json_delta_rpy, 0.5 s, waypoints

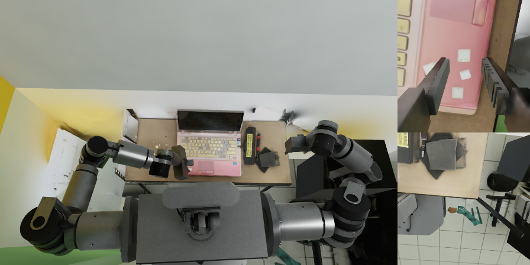R 298 -440 248, 1 1 -100, 2 -100 -1, 78. L 293 40 69, 2 -30 -95, -100 -9 1, 26. Camera -29 14 1351, 37 -3 -93, -4 -100 1

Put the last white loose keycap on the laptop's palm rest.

{"right": {"position": {"x": 0.0, "y": -0.1, "z": 0.0}}, "left": {"position": {"x": 17.8, "y": 55.5, "z": 43.1}, "rotation": {"roll": 2.1, "pitch": -0.1, "yaw": 8.9}, "grip": 0.32}}
